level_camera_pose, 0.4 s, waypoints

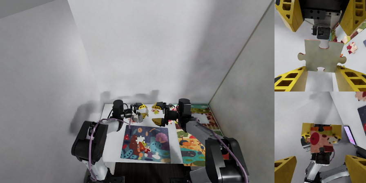R 84 610 419, -96 15 25, 3 90 -44, 81. L 32 636 462, 96 10 27, 6 85 -52, 44. Camera 821, -2 71 71, 100 3 0
R521652355404515525503590456081 L508659365596510527506585448044

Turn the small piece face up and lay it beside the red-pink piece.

R521651356405515527503591459081 L507656367596509528507586450033
